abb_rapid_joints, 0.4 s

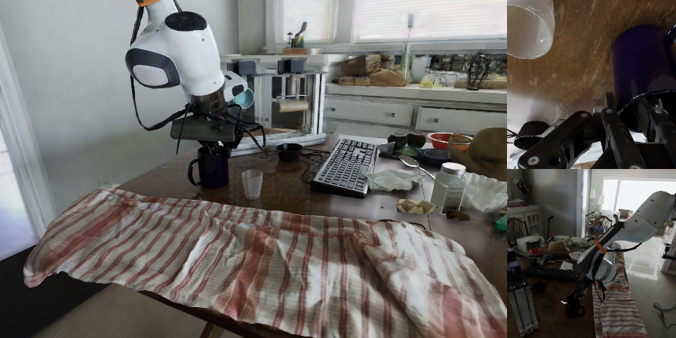R joints -19 37 31 -122 50 177 -92, 622 116 93, 34 35 -87, -71 70 1, 20. Camera 300 -536 343, 50 78 -38, 84 -54 -2
MoveAbsJ [-18.8,36.8,30.9,-121.8,49.6,177.2,-92.2], vmax, fine, tool0;
g_MoveTo 20.4;

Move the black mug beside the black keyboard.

MoveAbsJ [-19.2,38.8,31.7,-120.0,49.8,178.0,-93.8], vmax, fine, tool0;
g_MoveTo 20.2;
